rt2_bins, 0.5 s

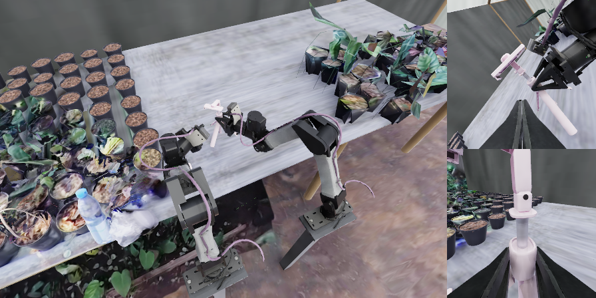R 521 -10 1080, 86 51 -2, 51 -86 1, 27. L 442 105 1144, 54 -84 1, -63 -42 -65, 0. Camera -168 285 1821, 56 -25 -79, -42 -91 0

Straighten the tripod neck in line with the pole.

0 128 128 128 128 128 128 255 128 128 128 128 128 128 255
